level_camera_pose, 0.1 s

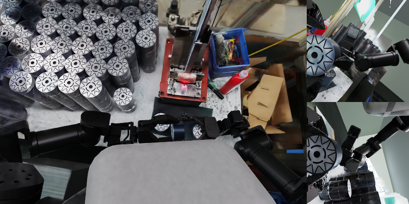R 82 730 86, -100 -7 -7, -8 17 98, 73. L 104 726 89, 100 0 6, 3 81 -59, 91. Camera 849, 0 96 27, 100 0 0
R520682272400493493492517598073 L526682272600500506503581441091

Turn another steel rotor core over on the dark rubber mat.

R520680273401492493492516598057 L525682272600500506503580441092
